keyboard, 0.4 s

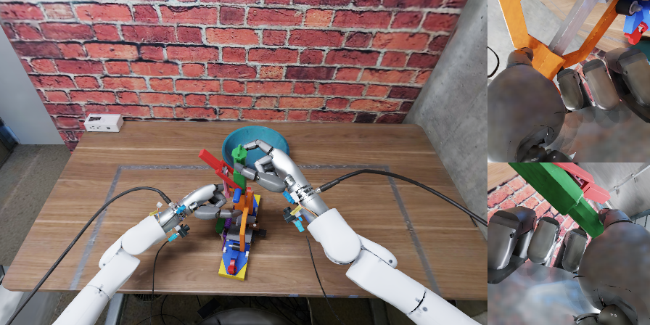R -10 525 466, -98 0 21, -21 1 -98, 23, tips -19 -139 246, -16 -172 247, -3 -137 150, 18 -140 143, 34 -151 127. L -11 716 467, 95 25 -18, 19 1 98, 41, tips -48 141 239, -47 189 238, -19 146 142, 0 150 131, 19 159 122. Camera 890, 0 75 66, 100 0 0

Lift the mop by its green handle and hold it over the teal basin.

R> x23 L> r1 s1 z3
